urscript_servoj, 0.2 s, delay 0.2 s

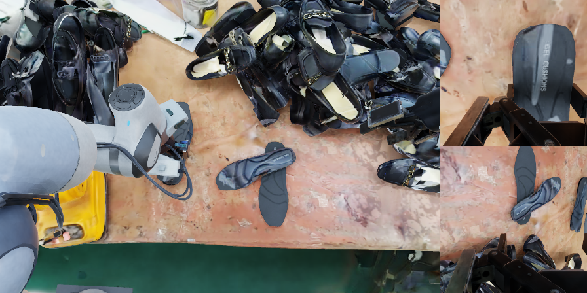R joints 4 -22 -24 -139 22 108 -26, 397 -336 294, 0 51 -86, 0 86 51, 88. L joints -23 6 2 -150 -13 160 -5, 423 140 62, 4 -10 -99, 7 99 -9, 66. Camera 69 -18 952, 40 2 -92, 4 -100 0
servoj([0.0719, -0.3811, -0.4163, -2.4217, 0.3827, 1.8876, -0.4541]) # right
rq_move(1) # right
servoj([-0.4001, 0.1007, 0.0278, -2.6153, -0.2325, 2.7961, -0.0832]) # left
rq_move(65) # left

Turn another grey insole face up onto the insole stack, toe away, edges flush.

servoj([-0.4090, 0.1865, 0.0303, -2.5781, -0.2097, 2.8322, -0.1091]) # left
rq_move(135) # left
